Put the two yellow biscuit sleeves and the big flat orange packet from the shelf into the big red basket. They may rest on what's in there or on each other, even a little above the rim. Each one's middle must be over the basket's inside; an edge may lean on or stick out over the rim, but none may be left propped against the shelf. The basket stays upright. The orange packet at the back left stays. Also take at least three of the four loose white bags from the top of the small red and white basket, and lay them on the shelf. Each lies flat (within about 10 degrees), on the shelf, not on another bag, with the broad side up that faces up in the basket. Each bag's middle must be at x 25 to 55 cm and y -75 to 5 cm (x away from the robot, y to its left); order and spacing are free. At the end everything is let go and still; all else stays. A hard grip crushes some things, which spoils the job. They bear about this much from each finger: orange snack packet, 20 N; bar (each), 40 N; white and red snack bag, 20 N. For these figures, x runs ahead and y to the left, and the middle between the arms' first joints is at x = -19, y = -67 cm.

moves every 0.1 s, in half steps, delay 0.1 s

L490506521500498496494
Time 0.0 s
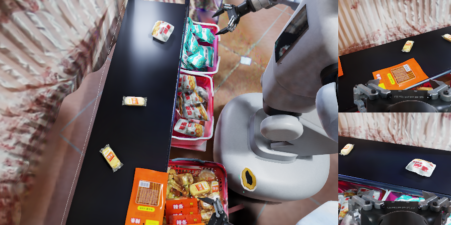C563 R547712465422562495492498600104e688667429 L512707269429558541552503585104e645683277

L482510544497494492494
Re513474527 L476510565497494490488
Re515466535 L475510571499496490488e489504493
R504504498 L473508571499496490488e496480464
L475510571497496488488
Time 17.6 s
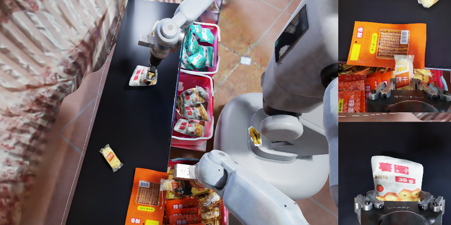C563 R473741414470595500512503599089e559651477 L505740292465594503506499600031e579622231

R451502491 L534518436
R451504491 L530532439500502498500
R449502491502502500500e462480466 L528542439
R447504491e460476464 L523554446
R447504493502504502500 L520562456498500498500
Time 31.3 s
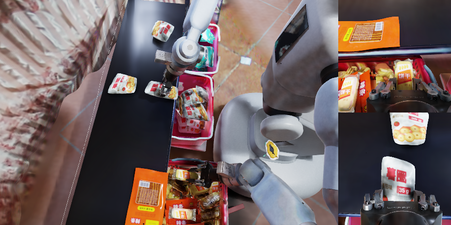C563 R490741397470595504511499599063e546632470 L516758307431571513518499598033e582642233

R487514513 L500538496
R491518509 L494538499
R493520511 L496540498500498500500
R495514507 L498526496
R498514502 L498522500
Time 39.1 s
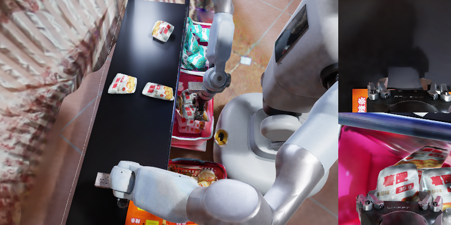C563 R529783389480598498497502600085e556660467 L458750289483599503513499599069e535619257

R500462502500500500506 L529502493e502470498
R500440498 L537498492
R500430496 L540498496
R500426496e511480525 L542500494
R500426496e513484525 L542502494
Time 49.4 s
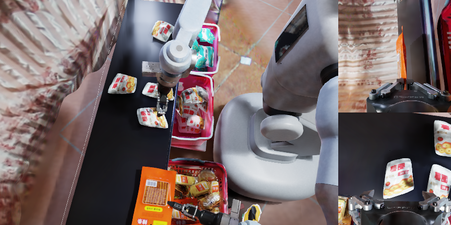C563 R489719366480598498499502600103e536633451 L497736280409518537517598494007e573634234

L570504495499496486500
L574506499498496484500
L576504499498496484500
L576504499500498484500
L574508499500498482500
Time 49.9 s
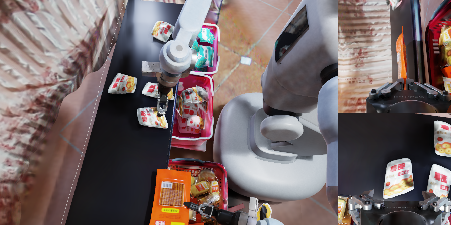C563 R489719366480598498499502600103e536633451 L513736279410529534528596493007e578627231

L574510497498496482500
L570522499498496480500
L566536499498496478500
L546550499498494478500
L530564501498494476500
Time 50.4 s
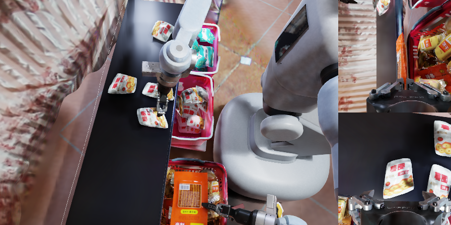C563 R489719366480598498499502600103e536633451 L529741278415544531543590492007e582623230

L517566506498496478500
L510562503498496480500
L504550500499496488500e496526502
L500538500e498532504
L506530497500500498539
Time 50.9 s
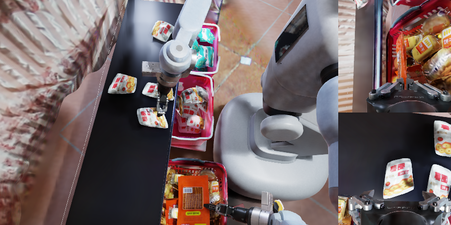C563 R489719366480598498499502600103e536633451 L531755279422556527556582493006e580628231

L510524497500500498539
L506518495500500498529
L504518498500500498510
L504516496
L504512498
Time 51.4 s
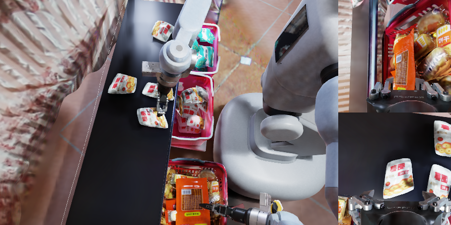C563 R489719366480598498499502600103e536633451 L532759279422556527556582492044e579631231

L528502497
L550494497
L564476496
L560456494
L540428496500498498535
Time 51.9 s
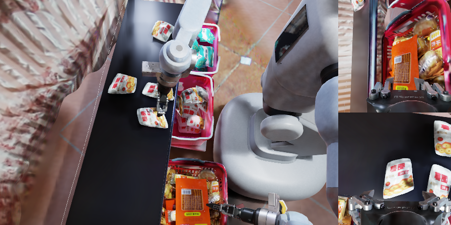C563 R489719366480598498499502600103e536633451 L539755278422556527556583492044e581629231

L526408499500498498535
L512404501502500498525
L504408502502500498508
L500446500
L500484504e496486502
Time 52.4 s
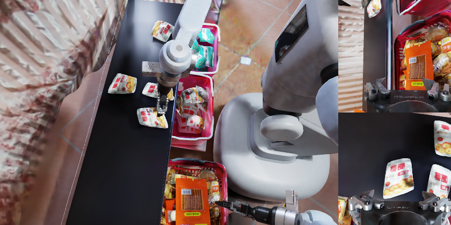C563 R489719366480598498499502600103e536633451 L544734277422557527557582492079e589608230

L502502504e488504501
L506504501
L506504499
L504504500
L502504498
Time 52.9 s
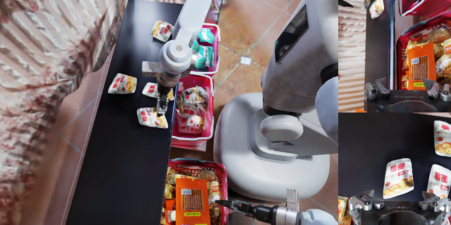C563 R489719366480598498499502600103e536633451 L543733278422556527557582493079e589606230

hold
hold
hold
hold
hold
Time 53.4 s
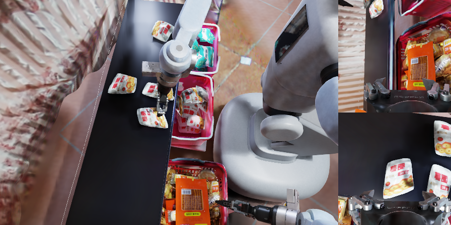C563 R489719366480598498499502600103e536633451 L544733278422557527557582493079e588606230

hold
hold
hold
hold
hold
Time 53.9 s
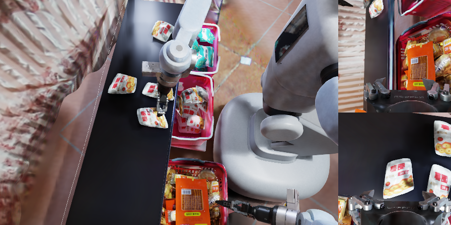C563 R489719366480598498499502600103e536633451 L544733278422557527557582493079e588606230

hold
hold
hold
hold
hold
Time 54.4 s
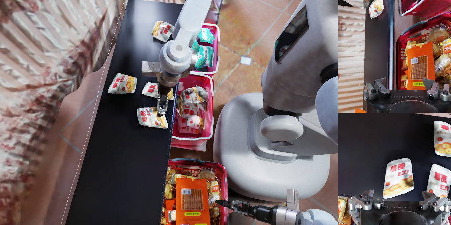C563 R489719366480598498499502600103e536633451 L544733278422557527557582493079e588606230

done
